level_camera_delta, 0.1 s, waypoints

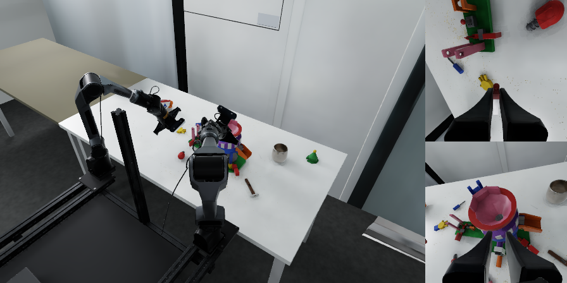R 53 707 925, 28 60 75, 81 27 -51, 16. L -187 830 1118, 25 86 44, -66 48 -58, 8. Camera 948, 0 63 77, 100 -1 0

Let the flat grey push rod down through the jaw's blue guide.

R499502500501499501501 L549446515503488467492
